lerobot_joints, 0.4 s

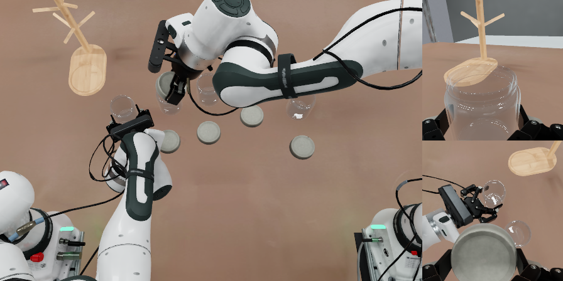R joints 15 29 51 -99 -19 141 -11, 356 130 282, 6 42 -90, 99 -15 0, 83. L joints 40 -75 -120 -151 20 162 -133, 397 321 52, 86 43 -26, 44 -90 -4, 84. Camera -91 17 1042, 36 1 -93, -1 -100 -1
{"right_j1.pos": 14.5, "right_j2.pos": 28.9, "right_j3.pos": 51.3, "right_j4.pos": -99.4, "right_j5.pos": -19.3, "right_j6.pos": 140.7, "right_j7.pos": -10.7, "right_grip.pos": 93, "left_j1.pos": 40.5, "left_j2.pos": -75.4, "left_j3.pos": -120.2, "left_j4.pos": -150.7, "left_j5.pos": 20.0, "left_j6.pos": 161.5, "left_j7.pos": -132.6, "left_grip.pos": 95}

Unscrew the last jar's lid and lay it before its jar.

{"right_j1.pos": 14.5, "right_j2.pos": 28.9, "right_j3.pos": 51.3, "right_j4.pos": -99.4, "right_j5.pos": -19.3, "right_j6.pos": 140.7, "right_j7.pos": -10.7, "right_grip.pos": 48, "left_j1.pos": 40.8, "left_j2.pos": -77.5, "left_j3.pos": -120.6, "left_j4.pos": -149.7, "left_j5.pos": 19.0, "left_j6.pos": 162.0, "left_j7.pos": -134.2, "left_grip.pos": 50}
